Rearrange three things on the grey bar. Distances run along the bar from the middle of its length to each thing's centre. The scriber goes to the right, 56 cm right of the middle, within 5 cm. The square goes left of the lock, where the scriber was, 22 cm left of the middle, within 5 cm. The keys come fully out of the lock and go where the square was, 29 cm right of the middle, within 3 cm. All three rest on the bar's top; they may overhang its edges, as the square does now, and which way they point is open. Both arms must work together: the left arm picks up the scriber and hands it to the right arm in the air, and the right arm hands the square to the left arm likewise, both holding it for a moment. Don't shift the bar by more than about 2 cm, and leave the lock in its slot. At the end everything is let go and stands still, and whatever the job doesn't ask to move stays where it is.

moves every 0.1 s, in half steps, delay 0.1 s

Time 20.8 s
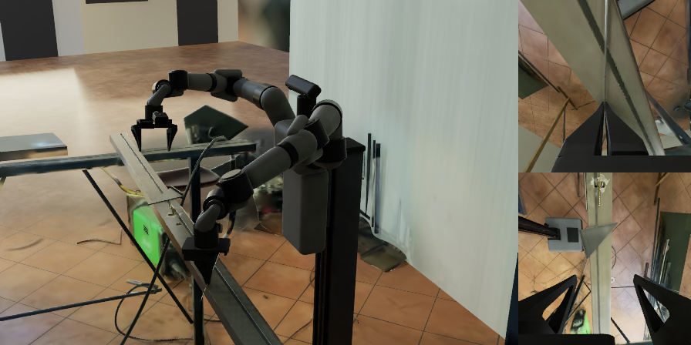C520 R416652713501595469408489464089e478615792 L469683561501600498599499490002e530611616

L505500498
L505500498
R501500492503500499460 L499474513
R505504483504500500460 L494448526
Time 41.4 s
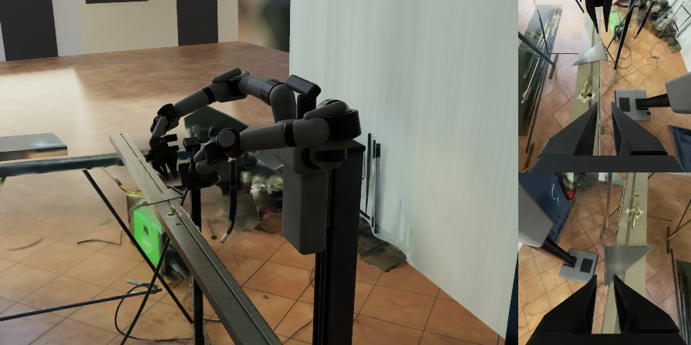C520 R429675712538570440416499446026e482613791 L451662659475571566593500536022e550603616

R503500497
R503500497
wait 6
R500496500
R501510498500498500494
R500522496500498500494
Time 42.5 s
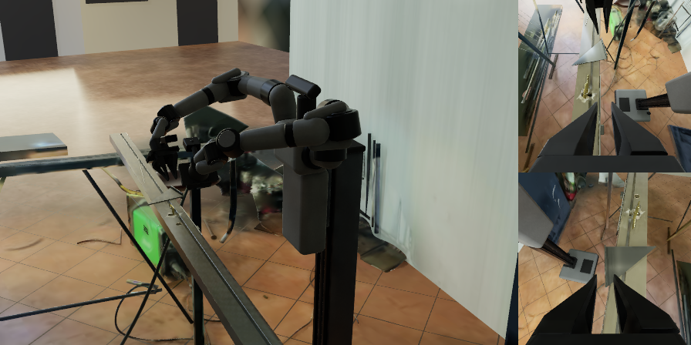C520 R429675712539569439416499445025e481614790 L451662659475571566593500536022e550603616

R499528497500498500495
R497524501
R493512506
R493510506
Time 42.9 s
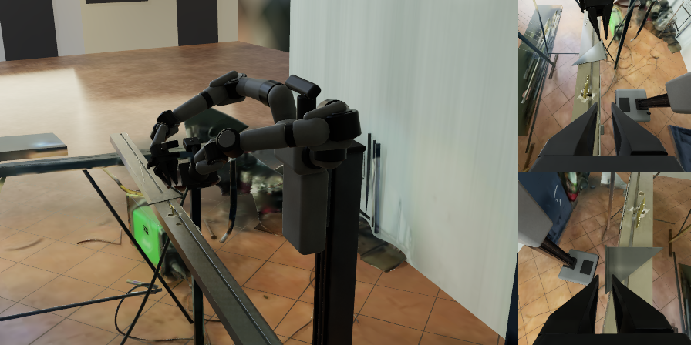C520 R430680710541568439417499444020e480615790 L451662659475571566593500536022e550603616

R493512506
R493512506
R494512504
R494512504
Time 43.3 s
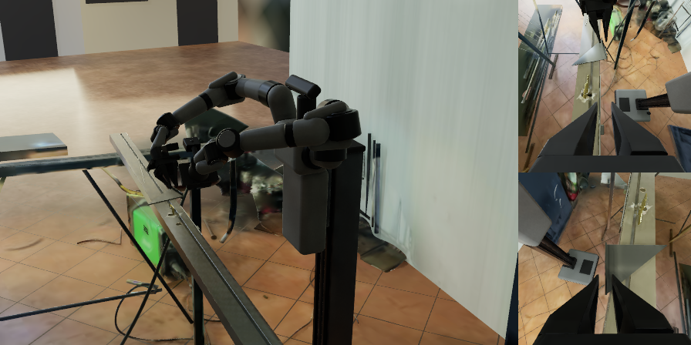C520 R430682710541568439417499444020e479616790 L451662659475571566593500536022e550603616

R496510505
R495506507502502501480
R495506507502502501480
R496506509503502499492
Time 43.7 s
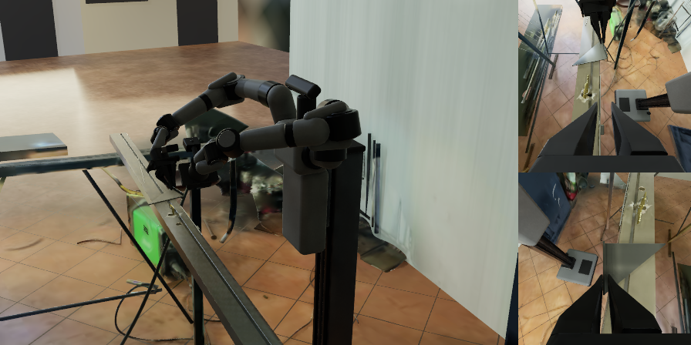C520 R430683710540568439417498444006e479617790 L451662659475571566593500536022e550603616

R496506509
R496506509
R497504507
R497504507
R497504507
R497504507
R498504506
R498504506
R498504506
R498504506
R498504506
R500504506
R500504506
R500504506
R500504506
R500504504
R499504504
R500504504
R500464504
R501426503
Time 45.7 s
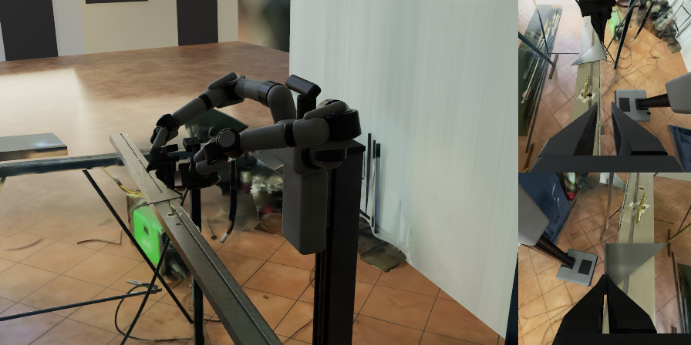C520 R429683710540568439417499444003e479616790 L451662659475571566593500536022e550603616

R513410471499504502497
R522404433495508507497
R530430413495508507497
R532456416496508505497
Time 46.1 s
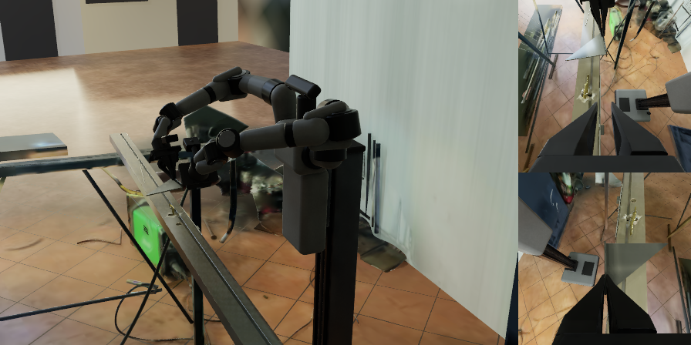C520 R432672706537569438413502450003e482612790 L451662659475571566593500536022e550603616

R529474432497506503497
R529472430497506503497
R527466429496508505497
R532466429494504504497
